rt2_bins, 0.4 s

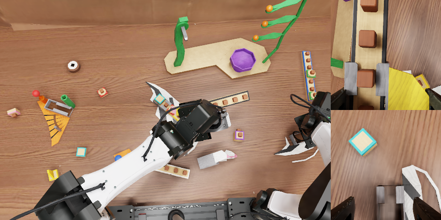R 237 -463 73, 14 -50 -86, -98 -22 -3, 58. L 285 -72 167, 55 -36 -75, -84 -23 -50, 74. Camera 44 46 888, 34 -2 -94, -6 -100 0

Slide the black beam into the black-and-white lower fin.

0 128 128 126 128 129 128 98 128 128 128 128 128 128 168
